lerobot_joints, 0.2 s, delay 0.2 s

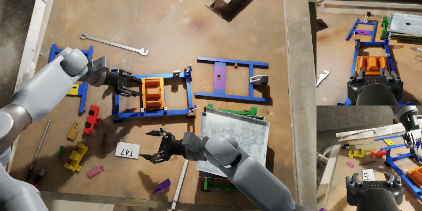R joints -44 60 -22 107 21 -39 -35, 363 126 106, 11 82 -56, 98 -20 -9, 77. L joints -14 -44 84 -61 -59 -3 54, 578 158 89, 9 -70 -71, -99 -14 2, 46. Camera 156 56 1149, 32 3 -95, 8 -100 0
{"right_j1.pos": -43.8, "right_j2.pos": 59.7, "right_j3.pos": -21.8, "right_j4.pos": 106.6, "right_j5.pos": 21.0, "right_j6.pos": -38.5, "right_j7.pos": -34.9, "right_grip.pos": 76, "left_j1.pos": -13.8, "left_j2.pos": -44.2, "left_j3.pos": 83.9, "left_j4.pos": -61.0, "left_j5.pos": -59.4, "left_j6.pos": -3.0, "left_j7.pos": 54.3, "left_grip.pos": 46}

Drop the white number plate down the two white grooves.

{"right_j1.pos": -32.7, "right_j2.pos": 67.4, "right_j3.pos": -36.7, "right_j4.pos": 97.6, "right_j5.pos": 16.1, "right_j6.pos": -41.6, "right_j7.pos": -34.2, "right_grip.pos": 75, "left_j1.pos": -13.8, "left_j2.pos": -44.2, "left_j3.pos": 83.9, "left_j4.pos": -61.0, "left_j5.pos": -59.4, "left_j6.pos": -3.0, "left_j7.pos": 54.3, "left_grip.pos": 46}
